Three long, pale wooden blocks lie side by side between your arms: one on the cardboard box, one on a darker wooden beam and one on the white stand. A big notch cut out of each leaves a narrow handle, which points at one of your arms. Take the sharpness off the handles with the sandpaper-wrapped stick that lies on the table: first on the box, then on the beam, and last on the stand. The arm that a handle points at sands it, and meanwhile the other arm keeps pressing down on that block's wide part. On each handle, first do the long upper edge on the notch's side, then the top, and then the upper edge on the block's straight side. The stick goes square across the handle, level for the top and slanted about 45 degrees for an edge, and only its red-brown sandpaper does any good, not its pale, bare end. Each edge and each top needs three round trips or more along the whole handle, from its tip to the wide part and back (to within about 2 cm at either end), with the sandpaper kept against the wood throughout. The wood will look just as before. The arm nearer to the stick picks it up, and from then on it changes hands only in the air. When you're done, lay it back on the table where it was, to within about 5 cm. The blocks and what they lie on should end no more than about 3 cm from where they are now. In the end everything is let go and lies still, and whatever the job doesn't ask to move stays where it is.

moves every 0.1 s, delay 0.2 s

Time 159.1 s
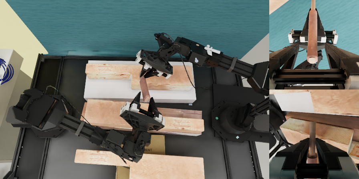C569 R505670328448584483585548478011 L507655299513531594415455527047

hold
L500499500
L500500500
L500499502
L501499502
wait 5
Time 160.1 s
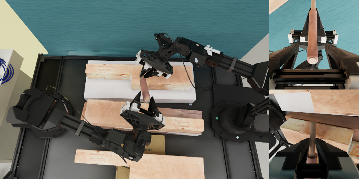C569 R505670328448584483585548478011 L507655300513531594415455527047

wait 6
L500500500500500499460
L500499500500500499460
L499499500500499499466
L499501500500500499483
L500500500500500499483
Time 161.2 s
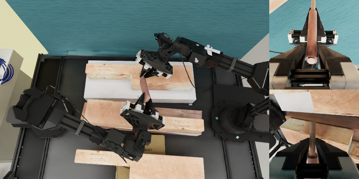C569 R505670328448584483585548478010 L507654300513531594415455527017

L500500500500500500483
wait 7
R500500500500500500533
R500500500499500500533
R500500501499500500525
R501500501500500500505
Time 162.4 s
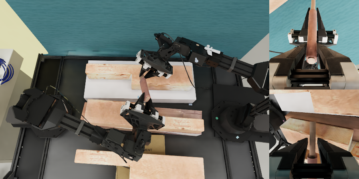C569 R505670328448584483585548478037 L507654300513531594415455527017

R502498503
R504496504
R510489509 L499500501499500500490
R514482514 L498501502498499500490
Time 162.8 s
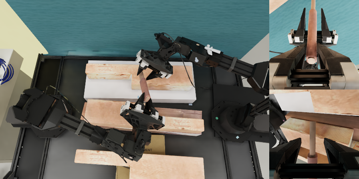C569 R506670328448584483585548477042 L507654300513531594415455527017

R518480517505494502500 L490502510489495501490
R520483518510488503500 L483504518481492503490
R519495513516479503500 L473504530470488504490
R517503510521473504500 L467506536463485505490
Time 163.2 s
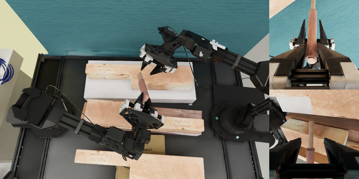C569 R511666334449584484586550486042 L505656302508542590414457528017

R518515506526467503460 L461506541456482504490
R518522505529462503460 L457508543452480502490
R519525506531459502473 L456508544449479499490
R520526508531458502494 L456509544448478497490
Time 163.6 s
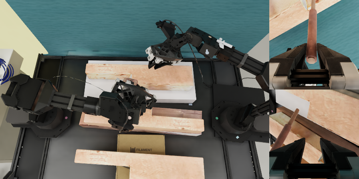C569 R516668337449585489578551537007 L491658316489580559410467528017

R520527507530458501500 L459508539451478493490
R520525506530458500500 L462507537454478491490
R518524506527462499500 L469510528460481490490
R516522504524465498500 L475513523465483490490
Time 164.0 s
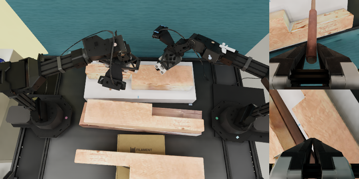C569 R522676339451587495540527588000 L476659333488599501402488514017

R513519503518473498500 L484515512475489492490
R511516502513479498500 L491515505483494494490
R508511501507489498500 L499514497490498497490
R505508500503495499500 L502511495495500498490
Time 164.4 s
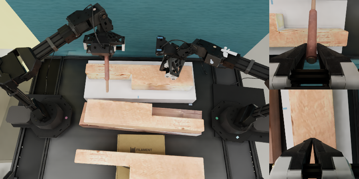C569 R526681340453588499503502600000 L468663341501595470400500498017

R503506499 L503508495497501499490
R503505499 L502505496497501499490
R503505499 L502503496497501499490
R503504499 L502503496
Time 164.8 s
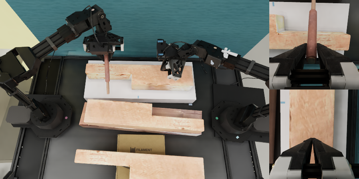C569 R527682341453588500498499600000 L468665340502595468400501497017

R501503499 L502502497
R501502499 L502502497
R501502499 L502502497
L501503498
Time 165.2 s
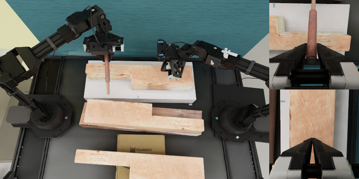C569 R528683340453589500499500600000 L468665340503594466400502497017

L500503499
hold
hold
hold
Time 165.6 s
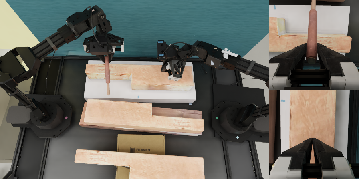C569 R528683340453589500498500600000 L468666339503594465400502498017

hold
R500503500 L496502501
R500507500500501499500 L492504503
R500513499 L483505507
R500519498499502500500 L475504508
R499522498 L468503511501500500490
R499523498 L466504511
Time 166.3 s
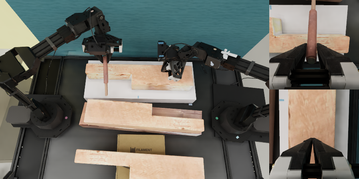C569 R528686340453588501500499600000 L464668341502593464400501498017

R499522498 L467505511
R498521498 L468505510
R499520498 L473504509503499500490
R499518498 L477504508504499500490
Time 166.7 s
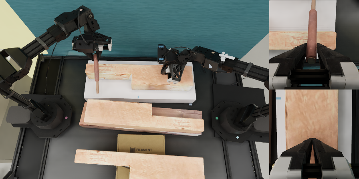C569 R528691340452588501501499600000 L453671344502593464400502499017

R499516498 L482504508505499499490
R500516498499500497500 L485503507506500499490
R501516497498499496500 L487503506506500500490
R502516497498499496500 L487503506506500501490
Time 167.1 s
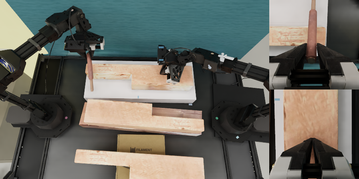C569 R527691341450587502501498600000 L446673347503595468400502498017

R502516496498499496500 L490502505505500501490
R502515497498499496500 L492501504504500500490
R501515497498499496500 L494501503
R502516497498499496500 L495500504
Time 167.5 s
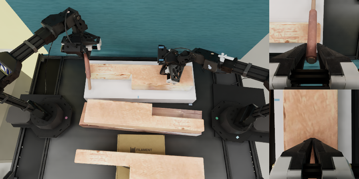C569 R527691341450587502501498600000 L443674348503596472400503499017

R502516497498499496500 L496500504
R501516497498499496500 L496500504
R502516497498500496500 L495501504
R502516496498499496500 L496501504
R502516497498499496500 L496500504
R501516497498499496500 L496500503
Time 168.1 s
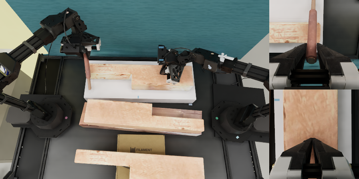C569 R527691341450587502502498600000 L443674348503596473400503499017

R501516497498499496500 L497500502
R502516497498500496500
R502516496498499496500
R501516497498499496500 L501499498
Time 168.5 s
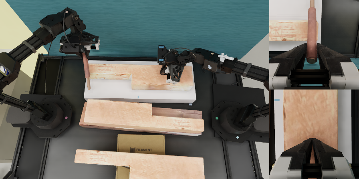C569 R527691341450587502502498600000 L442674349502596473400502498017

R501516497498499496500 L502499499
R501516497498499496500 L502499499
R502516497498499495500
R502516497498499496500 L502500499
R501515497498499496500 L502500499
R502516497498500496500
R502516497498499496500
R502516496498499496500
R502516497498499496500
R501516497498499496500 L504500497505500500490
R501515497498499496500 L506500495509500500490
R502516497498499496500 L515502498508500500490
R502516497498499496500 L521505502505500500490
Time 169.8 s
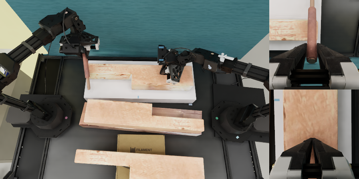C569 R527691341450587502502498600000 L442674348502598478400502499017

R502516497498499496500 L530503501
R501516497498499496500 L537499500
R502516497498499496500 L545498499
R502516496498499496500 L549498499501500500490
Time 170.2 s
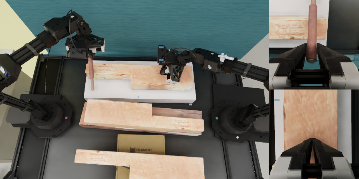C569 R527691341450587502502498600000 L451675348502598483400502498018

R502516496498499496500 L551498498
R501515497498499496500 L552498498501500499490
R502516497498499496500 L552499497
R502516497498499496500 L551498497501500499490
